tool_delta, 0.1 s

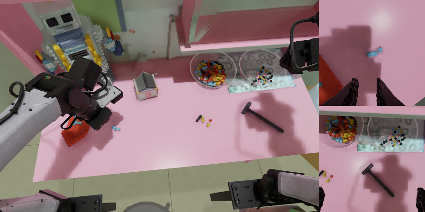R 348 396 311, -6 88 48, 99 0 11, 94. L -176 593 240, 15 98 14, 77 -2 -63, 22. Camera 704, 0 90 43, 100 0 0

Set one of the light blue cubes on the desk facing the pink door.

L504504523500497512500
